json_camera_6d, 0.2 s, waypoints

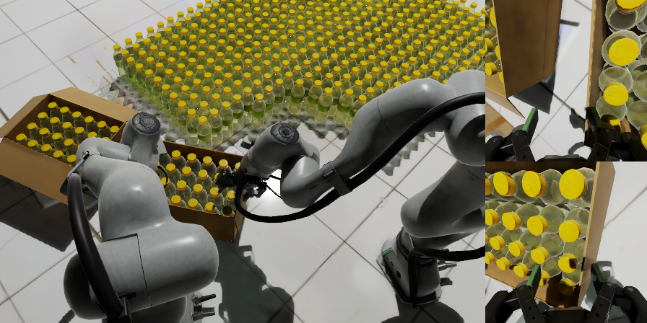R -32 102 1150, -40 50 77, 91 32 26, 80. L -372 51 1159, -42 42 80, 88 41 25, 80. Camera 1191, 2 -57 -82
{"right": {"position": [-0.032, 0.102, 1.150], "rotation": [0.118, -0.806, 0.580, 0.909, 0.323, 0.263], "gripper": 0.080}, "left": {"position": [-0.372, 0.051, 1.159], "rotation": [0.224, -0.811, 0.541, 0.880, 0.406, 0.245], "gripper": 0.080}}

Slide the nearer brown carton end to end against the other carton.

{"right": {"position": [-0.032, 0.102, 1.150], "rotation": [0.117, -0.807, 0.579, 0.909, 0.322, 0.265], "gripper": 0.080}, "left": {"position": [-0.373, 0.051, 1.159], "rotation": [0.225, -0.808, 0.544, 0.877, 0.411, 0.248], "gripper": 0.080}}
